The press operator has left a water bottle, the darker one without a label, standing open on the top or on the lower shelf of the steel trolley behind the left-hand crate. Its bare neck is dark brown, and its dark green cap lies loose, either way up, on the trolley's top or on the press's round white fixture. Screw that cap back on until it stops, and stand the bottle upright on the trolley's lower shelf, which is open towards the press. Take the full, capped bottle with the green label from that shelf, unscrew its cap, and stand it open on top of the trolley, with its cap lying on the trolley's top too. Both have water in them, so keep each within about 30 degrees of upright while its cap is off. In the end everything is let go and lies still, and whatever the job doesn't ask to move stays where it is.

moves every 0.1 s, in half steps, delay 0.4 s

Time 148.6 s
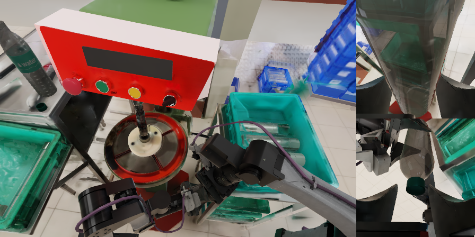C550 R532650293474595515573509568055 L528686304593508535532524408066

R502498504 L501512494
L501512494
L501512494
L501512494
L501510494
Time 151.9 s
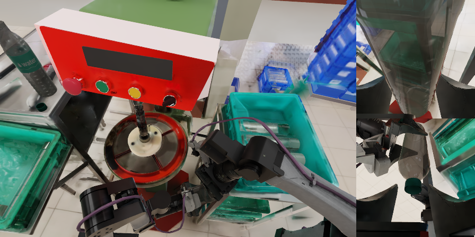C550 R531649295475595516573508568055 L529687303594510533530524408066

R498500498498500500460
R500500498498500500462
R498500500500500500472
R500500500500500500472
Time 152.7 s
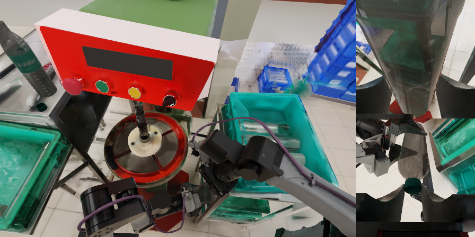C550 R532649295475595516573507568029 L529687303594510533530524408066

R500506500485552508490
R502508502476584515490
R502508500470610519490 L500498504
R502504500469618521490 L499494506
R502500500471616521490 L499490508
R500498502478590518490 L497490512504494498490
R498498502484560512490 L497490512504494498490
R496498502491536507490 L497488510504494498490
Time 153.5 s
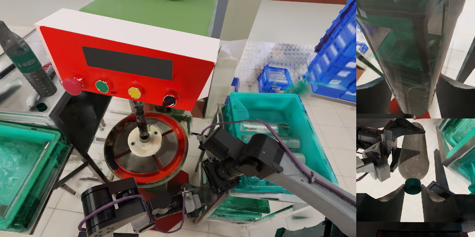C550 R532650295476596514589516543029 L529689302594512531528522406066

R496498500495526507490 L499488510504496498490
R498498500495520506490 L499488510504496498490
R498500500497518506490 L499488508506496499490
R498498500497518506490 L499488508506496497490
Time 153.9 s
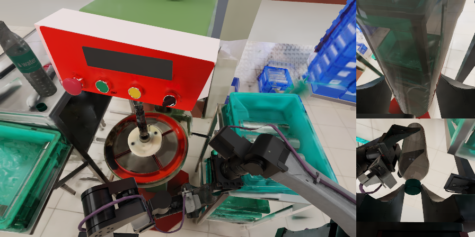C550 R532650296476596515597523508029 L529689301595512530527522406065

R498498500497518506490 L499488510506496497490
R498498500497516506490 L499490510504496498490
R498498500497516506490 L499490510504496498490
R498498500497516506490 L499488510504496498490
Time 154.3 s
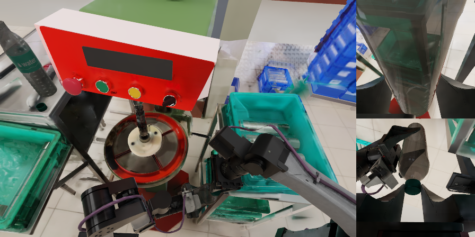C550 R532650296476596515597523505028 L529689301595512530527522406065

R498498500497516506490 L499488510506496499490
R498498500497516506490 L499488508506496497490
R498498500497516506528 L499488510504496496490
R498500500498514504528 L499490510504496498490
R500500498498510504523 L499490510504496498490
R503500494 L499490508502496498490
R505500494502494500500 L499490508
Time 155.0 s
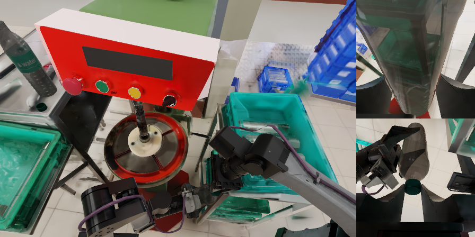C550 R532650296476596515597524503030 L529689301595512530527522406065

R505498494502492498500 L499490508
R505500493502490498500 L499490508
R505500491502490498500 L499492508
R505500489502490498500 L499490508
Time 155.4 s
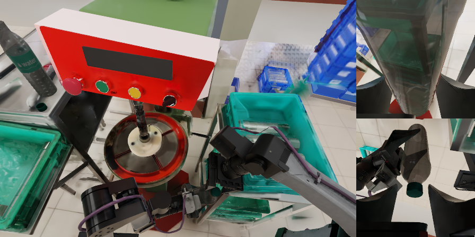C550 R532650296476596516596526493055 L529688301595511530527524407065

R506500487502488498500 L499490506
R506500485502488498500 L500490504
R504500486502488498500 L500490504
R504500486502488498500 L500490504
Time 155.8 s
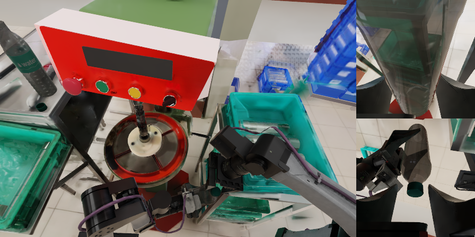C550 R532650296475596516596526492055 L529688302594511531527524407065

R503500488502488498500 L500490504
R503500488502488498500 L500490504
R501500488502486498500 L500492504
R501500488502486498500 L500492504
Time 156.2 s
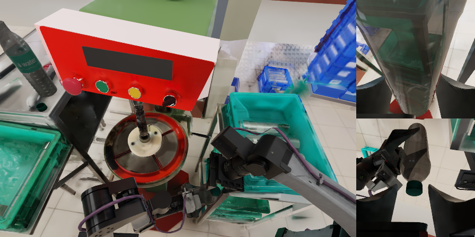C550 R532650296475596516596526492055 L529688302594512531528524407065

R501500488502486498500 L500492504
R501500488502486498500 L500492504
R501500488502488498500 L500492504
R503500490502488496500 L500492504
R503500492502490498500 L500494504
R501502492500490498500 L500496502
R501502492500492498500
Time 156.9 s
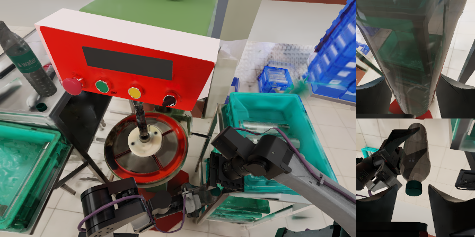C550 R532650296475595516596526492055 L529688302594511531528524407065

R501502492500492498500
R503502492500492498500
R503502492500492498500
R503502492500492498500
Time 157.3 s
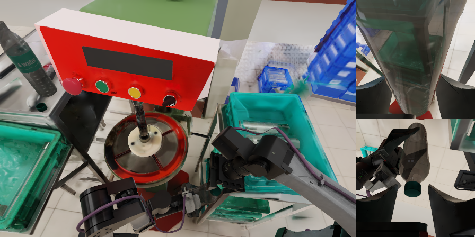C550 R532650296475595516596526493055 L529687302594511531528524407065

R503500494502492498500
R503500494502492498500
R501500494500494498500
R501502494
R501502494
R497502490
R494502485
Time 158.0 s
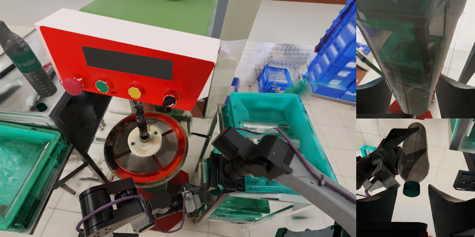C550 R532650296475595516596526494055 L529687302594510532529524407065

R494502483
R495502487
R499502492
R501502494
R501502494
R501502494
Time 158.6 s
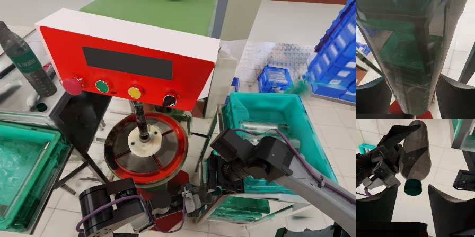C550 R532650294474595516596526496055 L529687302594510532529524407065

R501502494
hold
hold
hold
hold
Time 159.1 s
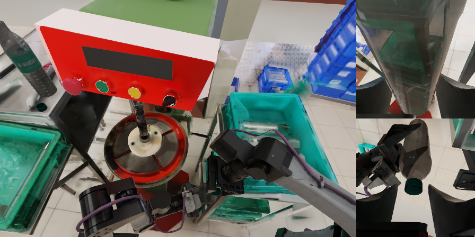C550 R531650294475595515596526496055 L529687302594510532529524407065

hold
R502502500500500498460
R502500500500500498460
R502500502502500498462
R500500502502500500471
R500500502502500500471
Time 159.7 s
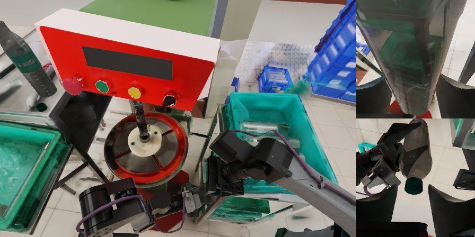C550 R531650293474595515596526497047 L529687302594510532529524407065

R500500502500500500471
R500500502496520504490
R500500502491540505490
R500500502485564510490
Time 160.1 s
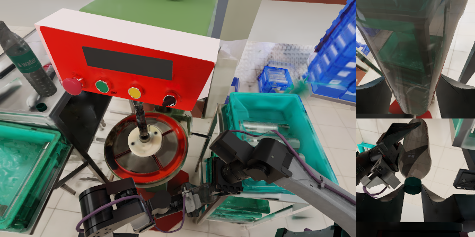C550 R531650293475596515597526497029 L529687302594510532529524407065

R497498506478584514490 L497500508
R497498510476592515490 L497498512502492498490
R495496511476592517490 L494498513502490498490
R496490514482572514490 L494498515502490498490
R500484514487550509490 L494498515502490500490
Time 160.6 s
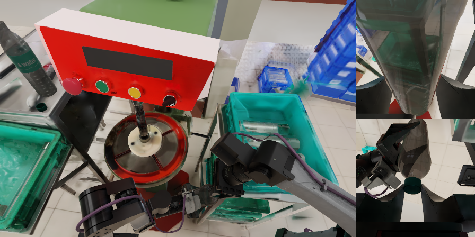C550 R532650292475596515595527485029 L529688301595511528525523406065

R503480512491532505490 L494502513502490500490
R505474513495524506490 L495502511502492500490
R503474512495520506490 L495502511502492500490
R502478514497518506490 L492504513500492502490
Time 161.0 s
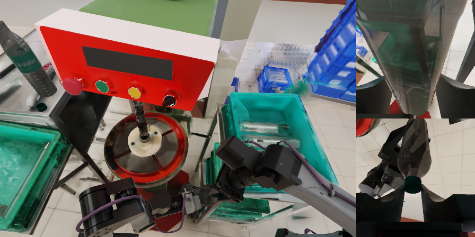C550 R531650291475596516583529453029 L530687301595510528525523406065

R500480514497516506490 L490508513500490502490
R500480514497516506490 L490508513500490502490
R500480514497516506490 L490508513500490502490
R500480514497516506490 L490510513500492502490
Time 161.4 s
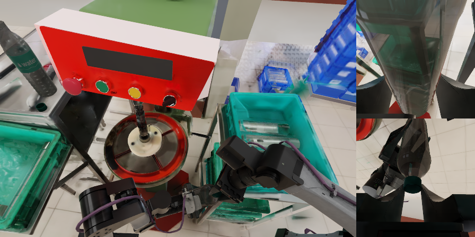C550 R532649291476596515581529449028 L530686301596509528525524406065

R500480514497516506490 L490510513500490504490
R500482514497516506490 L491510511500490504490
R498486514497514506490 L489512511500490504490
R497490512500512504490 L487518511499490506490
R495490511500512504490 L487518511499492506490
R495490511500512504490 L487518511499490506490
R495490511500510504490 L487518511499490506490
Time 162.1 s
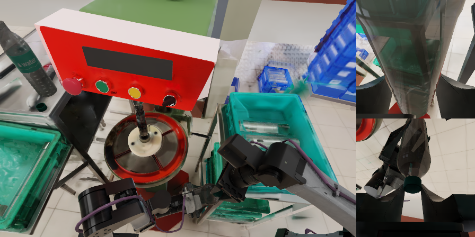C550 R532648291476596515580529447028 L531685301596507528526524406065

R495490511500510504490 L487518511499490506490
R495490511500510504490 L487518511499490506490
R495490511500510504490 L487518511499490506490
R495492511500510504490 L487518511499492506490
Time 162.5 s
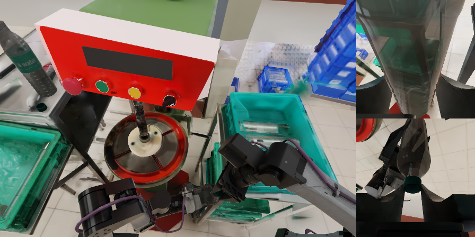C550 R533648291475596514579528446028 L531685301596507528526523406065

R495492511502510504490 L487518511499492506490
R495492509502508504490 L489520509499494506490
R495492507500508502490 L489520509499494506490
R497492508500506502490 L489520507499494506490
R495494507502506502490 L489520507499494508490
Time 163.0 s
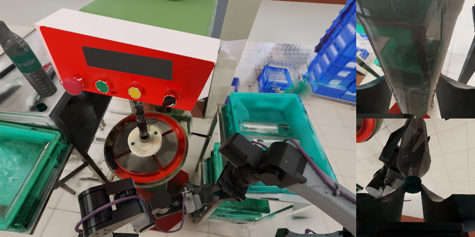C550 R533648292476596515579528446028 L530685301595507529527524407065

R495494507502506502490 L489522507497494508490
R495494507502506502490 L489522507499494508490
R495494507502506502490 L489522507499494508490
R495494507502506502490 L489522507499494508490
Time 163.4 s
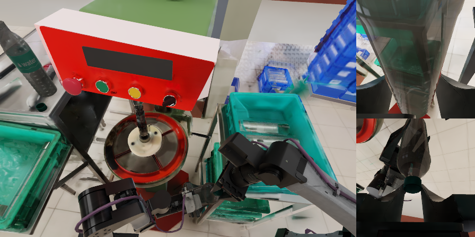C550 R533647292476596515579528445028 L530684301595506529527524407065

R495494507502506502490 L489522507499494508490
R497496506500506502490 L489522507499494508490
R497496506 L489520505499496508490
R498496502 L490520503497496506490
R498496502 L492520501497498506490
R498496502 L492520499497498506490
R498496500 L492520499497498506490
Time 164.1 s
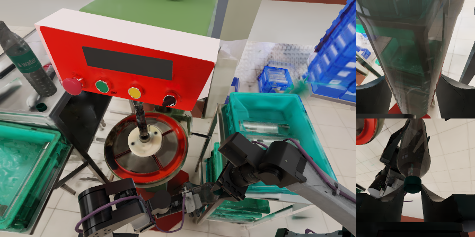C550 R533647292476596515578528444029 L530684302595506531528524407065

R498496500 L492520499497500506490
R498496500 L492520499497500506490
R498496500 L492520499497500506490
R498496500 L492520499497500506490
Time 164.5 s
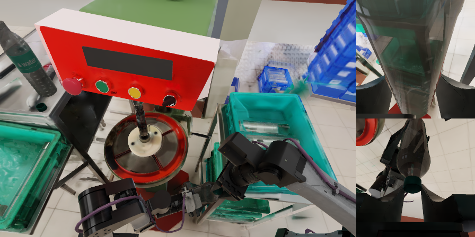C550 R532647293476596515577528443029 L530684302595506531529524407065

R498496500 L492520499497500506490
R498496500 L492520499497500506490
R498496500500500502528 L492520499497500506490
R498496500502500502528 L492518497497500506490
R498496498502496502523 L494516495497502506490
R503510490500488498500 L516482484501512494490
R503512490500484496500 L527466479503518488490
R503512488503484494500 L527466475503520488490
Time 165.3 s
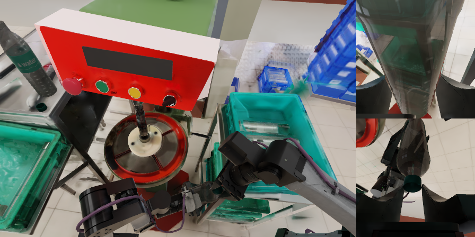C550 R532646293476596516574529440043 L528687304593510535532524408065

R503514488503482494500 L529466475503520488490
R510494483502482496500 L529466473503520488490
R517476478502482496500 L529466473501520488490
R534470470507482505500 L529466473501522488490
